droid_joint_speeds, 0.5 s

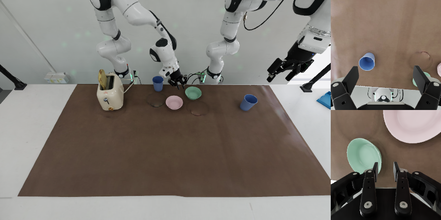R joints 27 -2 31 -140 26 158 46, 284 85 86, 7 40 -91, -15 -90 -41, 33. L joints 10 -4 -7 -89 -2 88 0, 535 460 378, 4 -3 -100, 12 -99 3, 88. Camera 993 -35 790, -59 1 -81, 0 100 1

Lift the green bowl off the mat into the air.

[0.02, 0.06, 0.02, 0.00, 0.03, 0.11, 0.00, 0.63, 0.00, 0.00, 0.00, 0.00, 0.00, 0.00, 0.00, 0.00]
